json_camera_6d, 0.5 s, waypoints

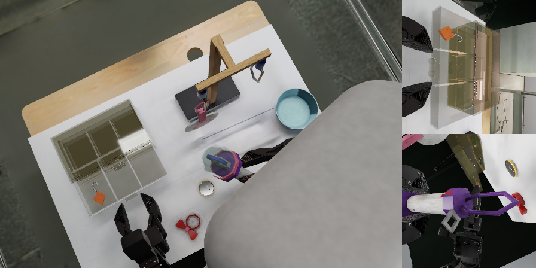R 94 90 836, -96 25 -7, 25 75 -61, 30. L -174 172 919, -39 -61 69, 88 -47 9, 50. Camera 1023, 0 -18 -98
{"right": {"position": [0.094, 0.090, 0.836], "rotation": [0.099, 0.605, 0.790, 0.246, 0.755, -0.609], "gripper": 0.030}, "left": {"position": [-0.174, 0.172, 0.919], "rotation": [-0.268, -0.643, -0.717, 0.881, -0.465, 0.088], "gripper": 0.050}}

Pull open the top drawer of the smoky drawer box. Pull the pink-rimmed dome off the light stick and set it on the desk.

{"right": {"position": [0.094, 0.090, 0.836], "rotation": [0.102, 0.604, 0.790, 0.245, 0.755, -0.609], "gripper": 0.000}, "left": {"position": [-0.145, 0.178, 0.883], "rotation": [-0.286, -0.668, -0.687, 0.917, -0.399, 0.005], "gripper": 0.080}}
